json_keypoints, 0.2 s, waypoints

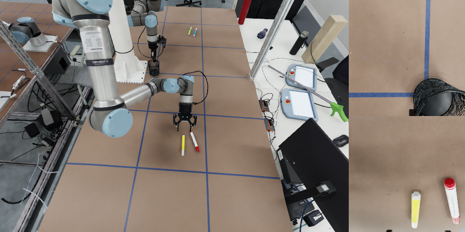R 454 -580 74, 0 -69 -73, 100 -1 0, 71. L 201 33 100, 0 -6 -100, -1 -100 6, 7. Camera 420 -1129 1010, -3 57 -82, 100 6 1
{"right": {"points": [454.4, -497.5, 161.3, 408.5, -579.4, 73.8, 499.2, -580.3, 74.2]}, "left": {"points": [200.4, 39.7, 220.0, 200.9, 19.6, 101.0, 201.1, 46.1, 99.5]}}

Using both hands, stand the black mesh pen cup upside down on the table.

{"right": {"points": [438.3, -491.5, 179.9, 396.4, -579.9, 92.1, 502.7, -566.5, 93.2]}, "left": {"points": [201.1, 70.2, 238.8, 201.7, 23.4, 127.8, 201.8, 42.5, 121.6]}}
